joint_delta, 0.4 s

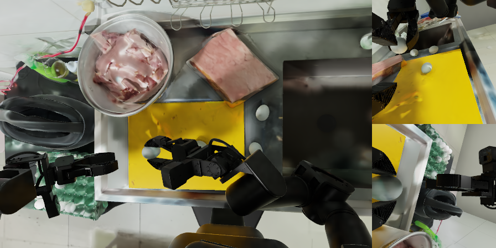R joints -19 -11 64 -140 22 62 51, 211 226 385, 1 87 -49, 96 12 23, 40. L joints 101 60 87 -119 -91 -58 57, 182 341 391, 13 -85 -51, 20 53 -82, 61. Camera 299 7 1081, -1 16 -99, 1 -99 -16

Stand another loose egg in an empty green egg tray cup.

R456488557545350441309494 L500500500500500500500501
